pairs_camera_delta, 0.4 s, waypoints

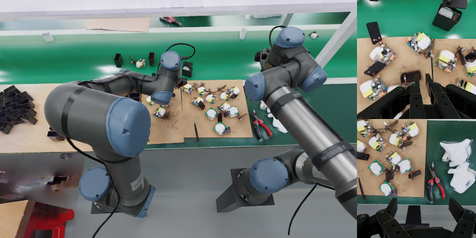R 335 -97 920, 1 46 89, 100 -5 1, 87. L -23 -162 1109, 2 17 99, 100 -4 -1, 14. Camera 994, -1 -46 -89

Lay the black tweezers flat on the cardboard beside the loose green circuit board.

R: grip=+1 | L: position x=+78 y=+141 z=-71 rotation rx=-16.6 ry=-1.5 rz=-4.4 grip=-1
